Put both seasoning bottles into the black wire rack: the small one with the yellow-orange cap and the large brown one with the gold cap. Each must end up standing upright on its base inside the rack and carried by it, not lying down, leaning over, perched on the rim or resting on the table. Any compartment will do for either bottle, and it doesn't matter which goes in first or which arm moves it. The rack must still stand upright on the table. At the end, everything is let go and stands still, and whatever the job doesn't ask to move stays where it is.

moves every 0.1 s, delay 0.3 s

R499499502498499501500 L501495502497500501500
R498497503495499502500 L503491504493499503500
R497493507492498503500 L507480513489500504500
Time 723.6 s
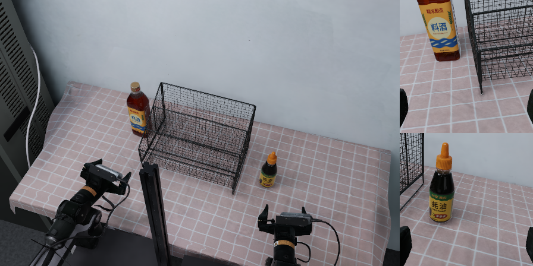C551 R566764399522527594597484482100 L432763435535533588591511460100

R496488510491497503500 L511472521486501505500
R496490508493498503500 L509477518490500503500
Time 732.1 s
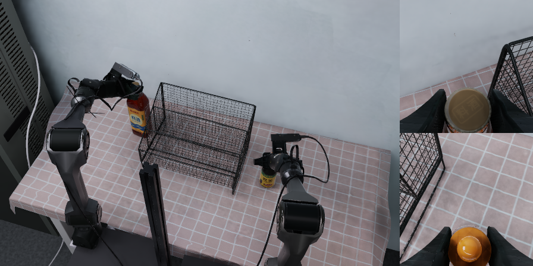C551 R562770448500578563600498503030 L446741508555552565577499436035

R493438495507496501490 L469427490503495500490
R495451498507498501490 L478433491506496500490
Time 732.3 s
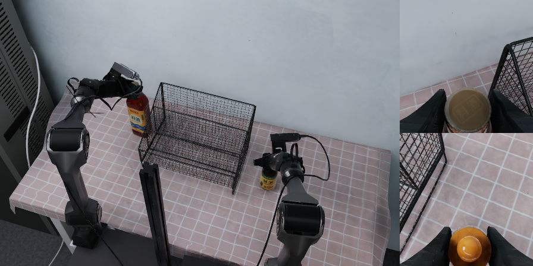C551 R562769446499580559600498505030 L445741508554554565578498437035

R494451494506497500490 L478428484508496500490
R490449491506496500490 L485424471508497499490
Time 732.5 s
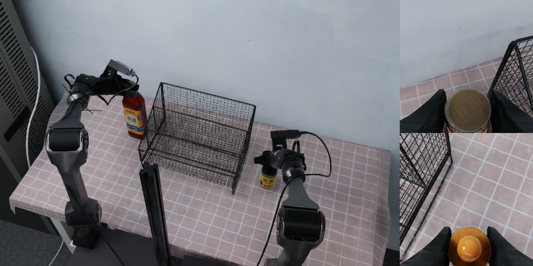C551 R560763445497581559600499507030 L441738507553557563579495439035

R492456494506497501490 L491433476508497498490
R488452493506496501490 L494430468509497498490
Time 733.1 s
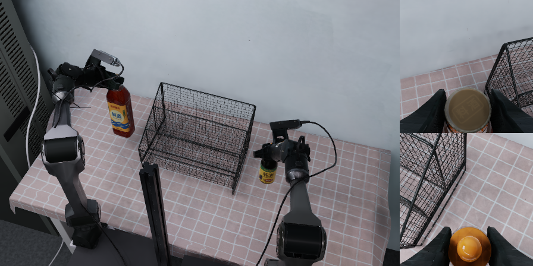C551 R557748440493580559599498514030 L432723499549560563581494442035

R476466497506496502490 L516445473510497498490
R473464496506496502490 L519444471510497499490
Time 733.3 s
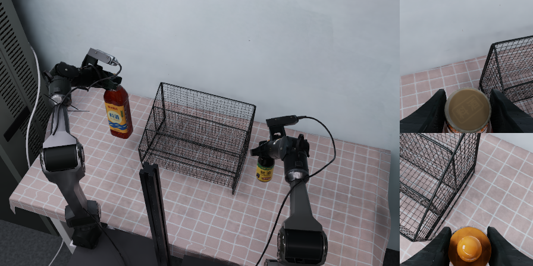C551 R553740437490580559598498520030 L432715490549560563582495443035

R469464499507496502490 L527443471510497499490
R466467501506495503490 L532443472511498498490
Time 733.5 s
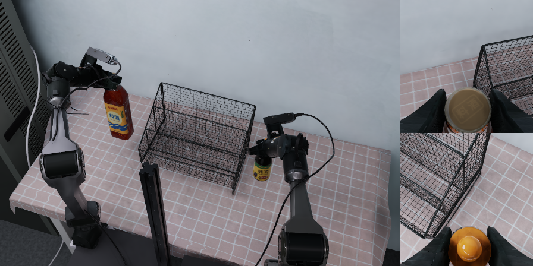C551 R550737436488581558597498523030 L434711486548560564582494443035

R466470503506495503490 L534445474511498497490
R466476508506496503490 L537448482511497496490
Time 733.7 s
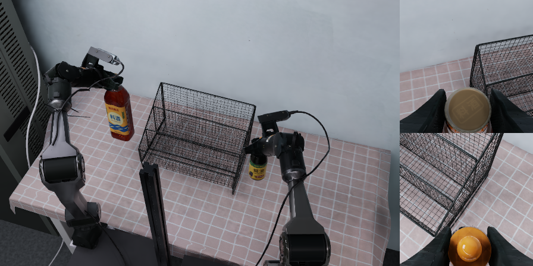C551 R546735435487581558597498525030 L435708483547561564583495444035

R464482513505496503490 L539450489511497496490
R465485515505496503490 L539451495512496496490
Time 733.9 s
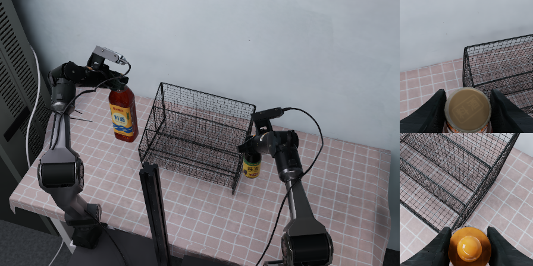C551 R541732435485580558596498528030 L440704479546562564583496444035

R467488518505497503490 L536454504513496495490
R470488519505498504490 L532458512514495494490
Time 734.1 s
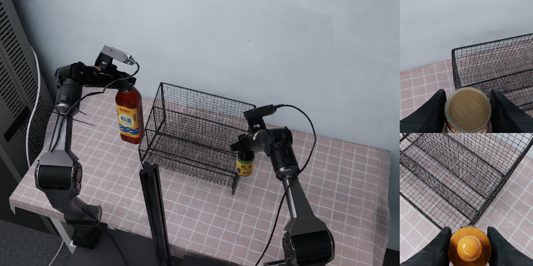C551 R534729435482580558594498533030 L449701475547563562582496443035

R474488520506498504490 L527460514514496494490
R478486518507498504490 L521459514514496494490
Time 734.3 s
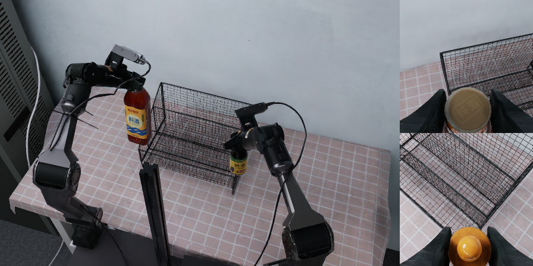C551 R529730437481580556594497535030 L456699473546564562582496443035

R482485516507499504490 L516457511514497493490
R485485514507499504490 L511456509514497493490
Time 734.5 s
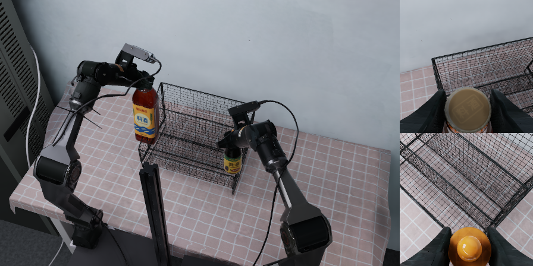C551 R525731439480581555593498537030 L462699474545564562583497444035

R487485513506500504490 L509456508514497492490
R488485512506500504490 L507456507514498492490
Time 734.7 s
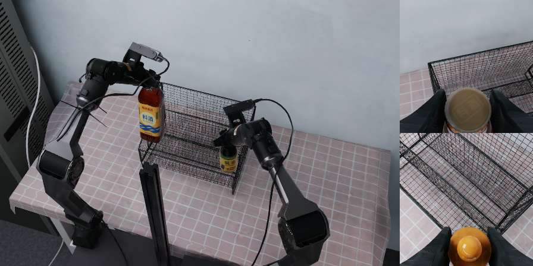C551 R522731441479581555592498538030 L466700476544565562583497445035

R489484511507500504490 L506456507515498493490
R489484511507500504490 L505456507515498493490
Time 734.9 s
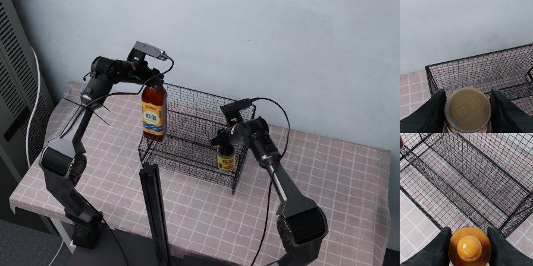C551 R520732442479581555592497539030 L468700478543565562583497445035

R489484511507500505490 L505456507515498493490
R490484511506500505490 L504455506515498492490
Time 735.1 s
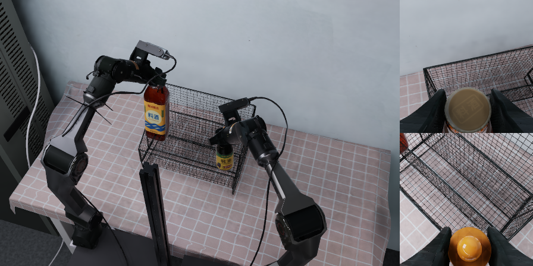C551 R519732443479581555592497539030 L470700479543565562584497445035

R492483509506500504490 L502454504515498492490
R493482507506500504490 L500454503514498492490
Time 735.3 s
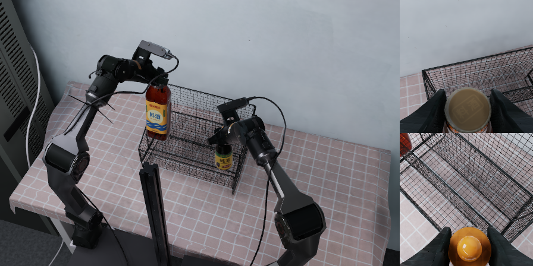C551 R518733444479581555592497539030 L471701479543565562584498445035

R493482506506500505490 L499454502515498492490
R494482506506500505490 L498455502514499492490
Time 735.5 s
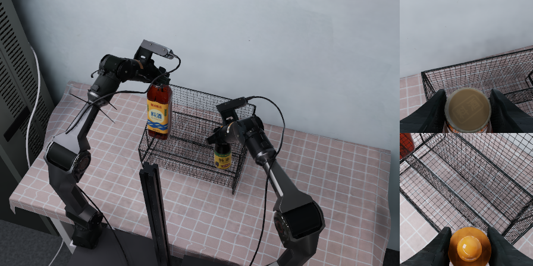C551 R518733444479581555592497539030 L472701480542565563584498445035

R494483505506500504490 L497455501514499492490
R495485505505500504490 L497455501514499493490
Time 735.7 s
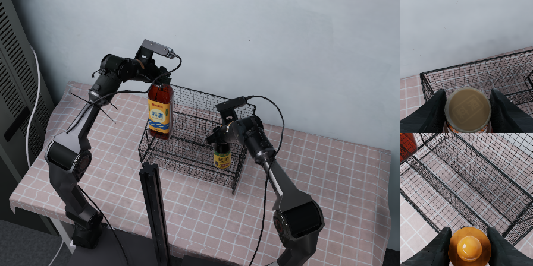C551 R518733445479581555592497540030 L473701480543565563584498446035

R496489503504500503490 L498460500513499493490
R498493501502500502490 L498469500510499495490
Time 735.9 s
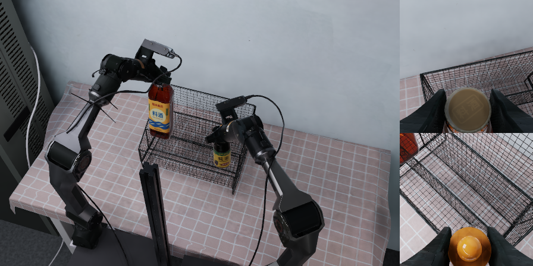C551 R517732445479580555592497540030 L473701480543565563584498446035

R499497499 L498482499506499497490
R500498499 L499493500
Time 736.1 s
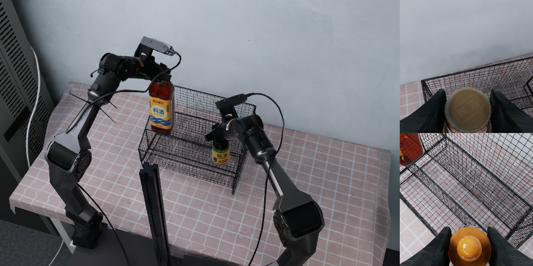C551 R517730446477578558592497540030 L473696481544561566584498445035

R500498499
hold
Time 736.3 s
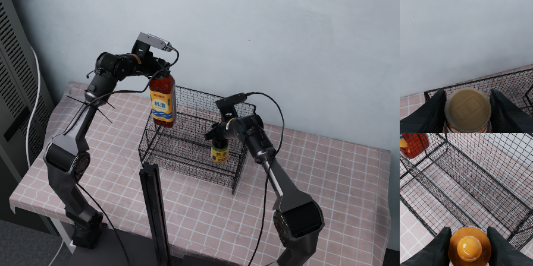C551 R516729447477578559592498540030 L473690481546555570584498446035

hold
hold
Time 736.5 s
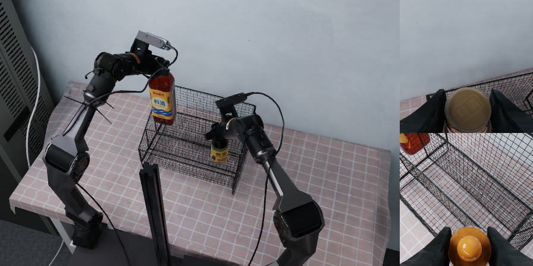C551 R516729447476577559592498540030 L472689481546554571584499446035

hold
hold
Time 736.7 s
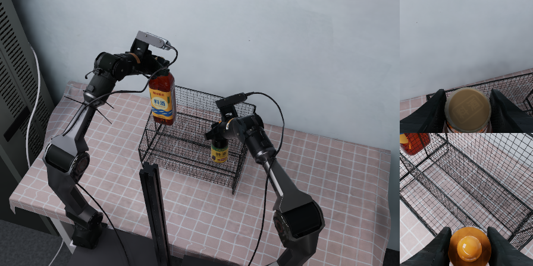C551 R516729447476577559592498540030 L472689481546554571584499446035

hold
R501505501 L501507502
R502509503 L501512503
R503515505500500501490 L503518506
R504521506500500502490 L504521507
R505523506 L504520505
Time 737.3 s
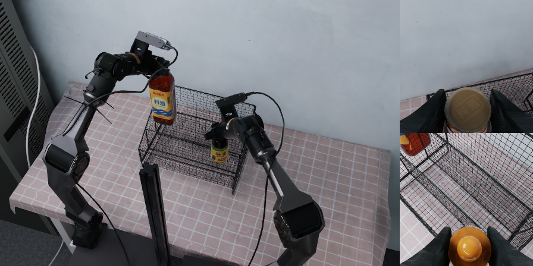C551 R516729447476577559592498540030 L472690481546554571584498446035

R506522506 L503517504
R504524504 L502519501
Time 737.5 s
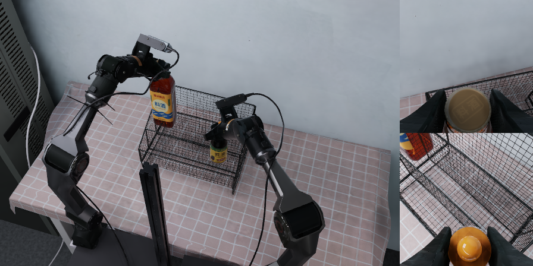C551 R516731447475576559592499540030 L473694482545555570585498447035

R503529503 L502521500
R503532502 L502529499
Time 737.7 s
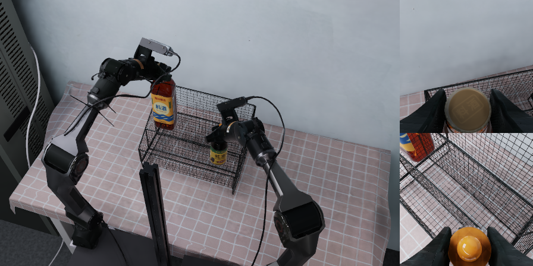C551 R516734448474576559592500540030 L473698483545556570585498447035

R503533501 L502535499
R503528501 L502533499
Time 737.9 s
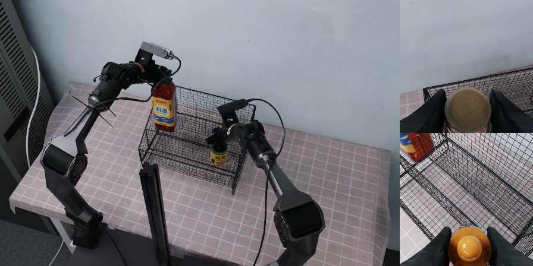C551 R516737448474576560592501540030 L473701484544556570585498448035

R503528502 L503533498
R503527502 L503529498
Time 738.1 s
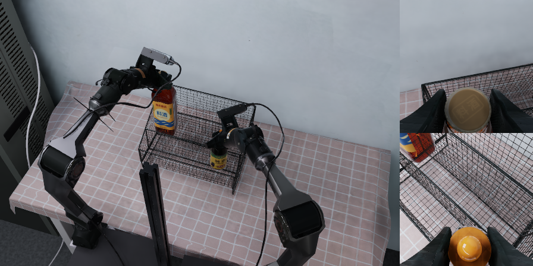C551 R516743448474576559592501540030 L473708484544556571585499448035

R503526502 L503524498502502499490
R503523502 L503515499502501499490
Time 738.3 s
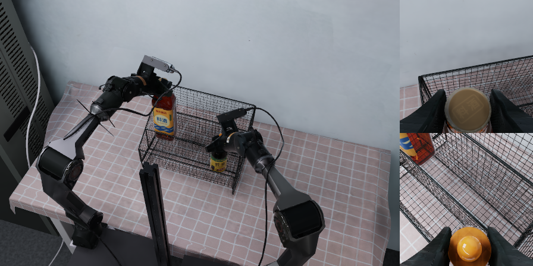C551 R517746448474576560592501540030 L473715484544556570585499448035

R503521502 L502511499503501499490
R503520502 L502509499503501498490
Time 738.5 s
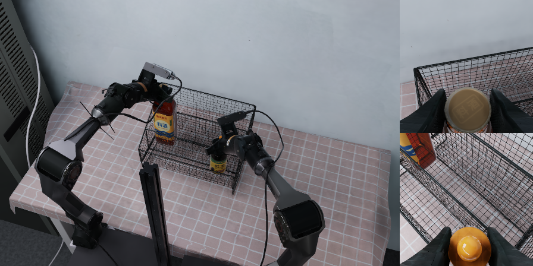C551 R516749448473575560592500540030 L473721484544557570585499447035

R503519501 L501509499502501498490
R503518501 L501508498
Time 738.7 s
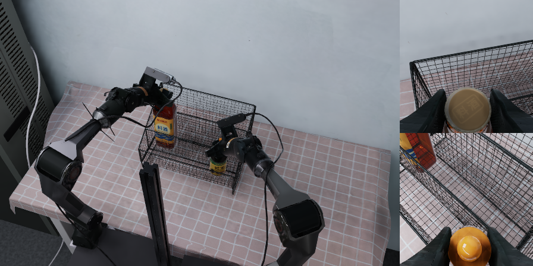C551 R516752448473575560592500540030 L473725484544557570585500447035

R503516501 L501505498
R503516501 L501504498
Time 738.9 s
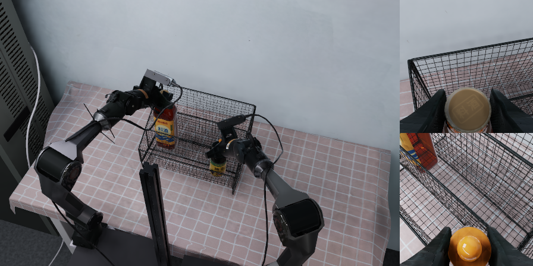C551 R516753449473575560592500540030 L473727484544556570585500447035

R503517500 L501504499
R503518500 L501504499
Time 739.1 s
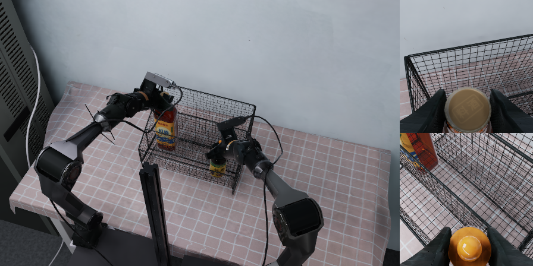C551 R516755449473575561592500540030 L473729484545556570584499446035

R503518500 L501505499
R503515500 L501505498
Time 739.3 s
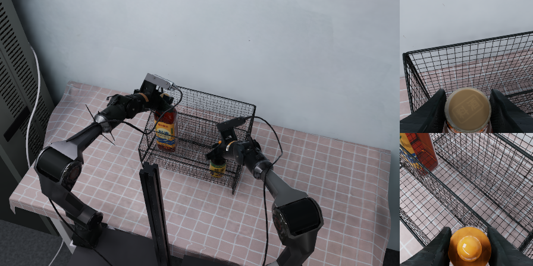C551 R516756449473575561592500540030 L473730483545556570585499447035

R503512500 L501505498
R503510500 L500505498
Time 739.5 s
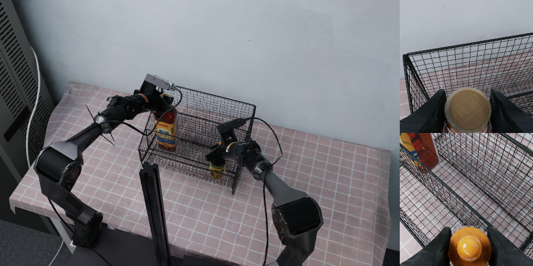C551 R516757449473575561592501540030 L473730484545555570585499447035

R503510500 L500505498
R503508500 L500505498
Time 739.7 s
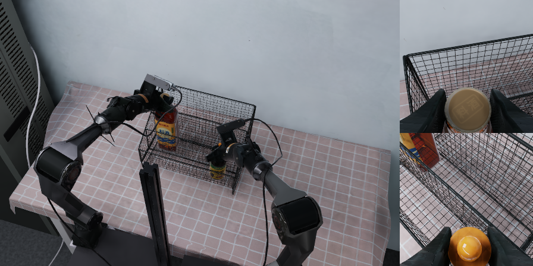C551 R516758449473575561592501540030 L473730484545554571585499447035

R503505500 L500505497
R502502500 L500504498
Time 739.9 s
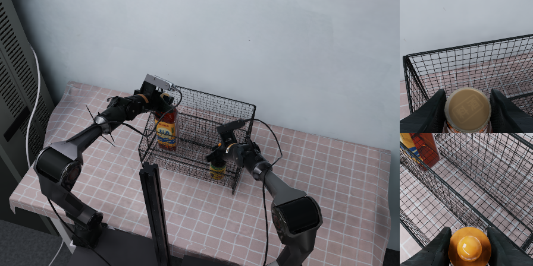C551 R517759449474575560592500540030 L474730484546554571584499446035

L500504498
L500504499
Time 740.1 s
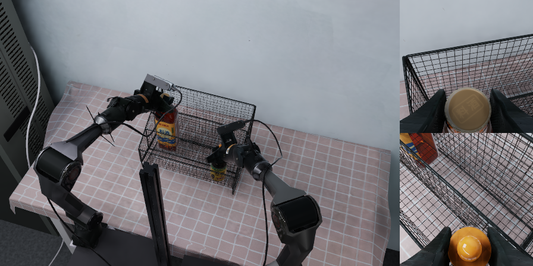C551 R517760449474576560592500540030 L474730484546553571584499446035

L500504499
L500504499
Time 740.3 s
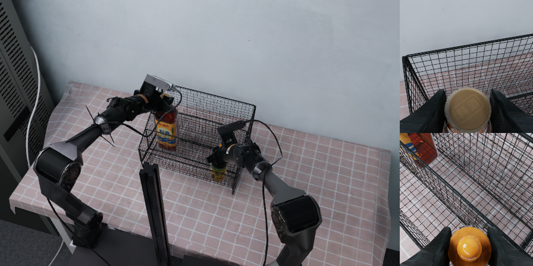C551 R517760449474576560592500540030 L474730484546553571584499446035

L500504499
L500503499
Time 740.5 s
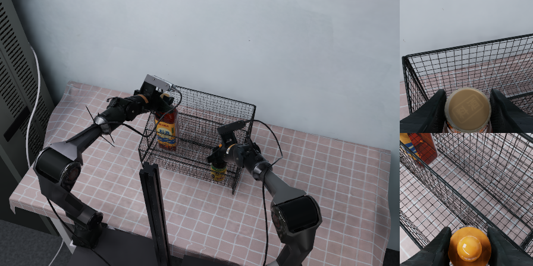C551 R517760449474576560592500540030 L474730484546553571584499446035

L500503499
L500503499
L500503499
L500503499
L500503499
L500503499
L500503499
L500502499
L500502499
L500502499
L500502499
hold
L500502500
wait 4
R500501500500500500537 L500502500500500501533
R500501500500500500537 L500502500500500501533
R500501500500500500530 L500502500500500501526
R499502499499500500509 L498507500499500502507
R499502498 L498509500498500503500
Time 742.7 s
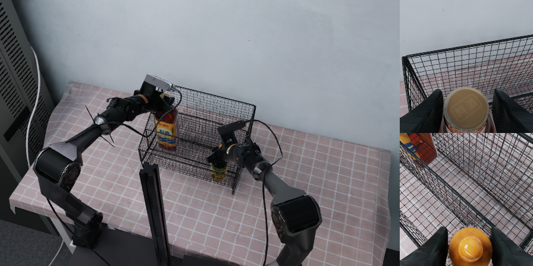C551 R517760449474576560592500540046 L474729483547552572584498446050

R499502498 L498508500498500502500
R499502498 L499508499
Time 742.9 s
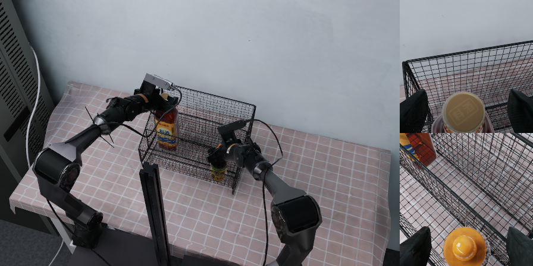C551 R517760449474575560592500540065 L474728483547551572584498446066

R502493492 L495499493
R505484485 L491490487
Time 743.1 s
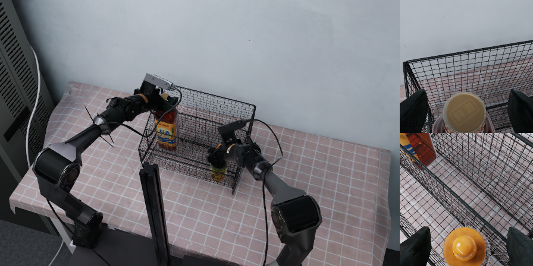C551 R517760449474575560592500540066 L474728483547551572584499446066

R511469474 L485474477
R515459467 L481459470
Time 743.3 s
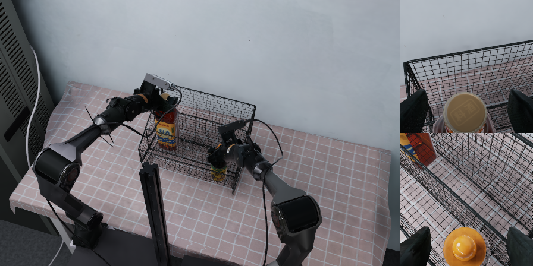C551 R518760449474575560592500540066 L474728483547551572584499446066

R516459468 L480456471
R515462471 L481460474
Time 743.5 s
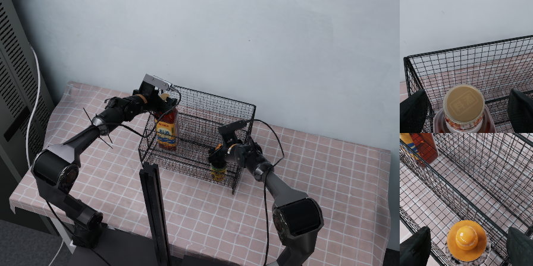C551 R518758448474576560592500540066 L473728482546552571584499446066

R510475483 L487476484
R506486492 L492489492
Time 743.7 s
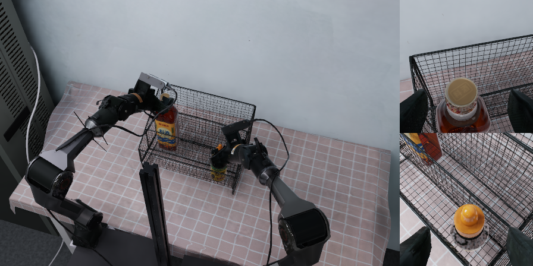C551 R520751441473576559592501540066 L470720476547553571584499445066

R503493498 L495497498
R502495500 L497498500
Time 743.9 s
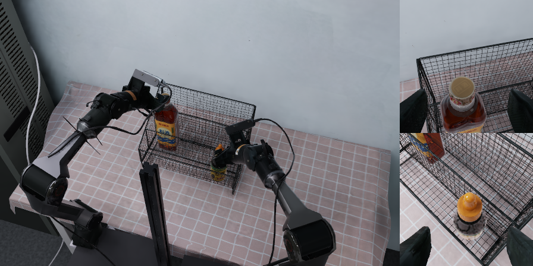C551 R522745437473576559592501540066 L468714472547552571584499445066

R502494501 L497497500
R502495501 L497497500
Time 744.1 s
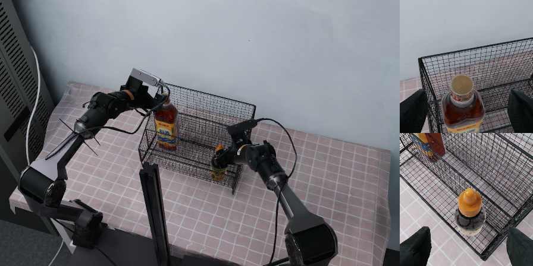C551 R523744435473576559592501540066 L467713471547552571584499445066

R501496500 L498497500
L499497500
